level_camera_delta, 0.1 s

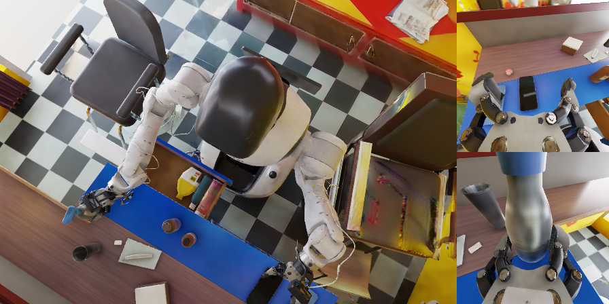R -569 1157 -20, -75 15 -64, -65 0 76, 76. L 160 1030 -284, -68 26 -69, -72 -1 70, 120. Camera 2112, 0 98 19, 100 0 0

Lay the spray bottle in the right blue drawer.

R509501510506496501460
